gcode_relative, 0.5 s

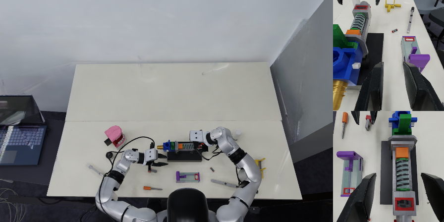R 320 -52 147, -1 65 -76, 100 0 -2, 57. L 261 68 110, -3 -92 -38, -100 2 3, 23. Camera -9 57 1138, 45 0 -89, -2 -100 -1

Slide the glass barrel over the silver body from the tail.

T1 G91 G1 X-63.9 Y-12.7 Z-36.7 A2.1 B0.4 C1.7 S57.9
T2 G91 G1 X0.0 Y0.0 Z0.0 A0.0 B0.0 C0.0 S22.6
